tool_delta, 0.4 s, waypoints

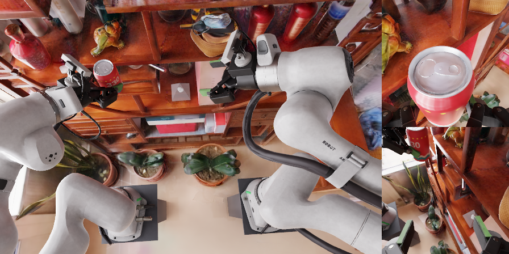R 34 594 349, -78 57 26, 32 1 95, 91. L -254 648 374, 51 54 67, 80 0 -61, 67. Camera 1122, -1 95 32, 100 1 0

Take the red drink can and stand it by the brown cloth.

R563465535528516484500 L532607534448507531460
